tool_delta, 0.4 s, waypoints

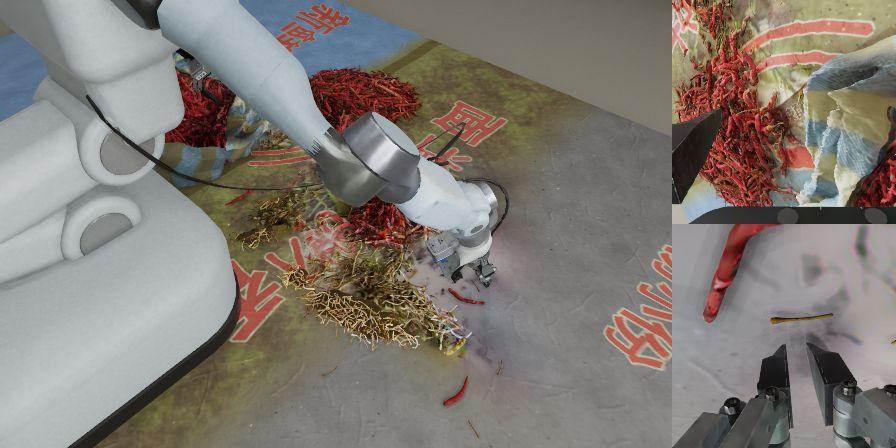R 343 978 761, 35 93 13, -33 0 94, 14. L -277 788 1256, 58 81 -1, -81 58 -13, 101. Camera 990, 0 72 70, 100 0 0

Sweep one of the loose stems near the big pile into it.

R510505498500500500501 L500500500500500500501
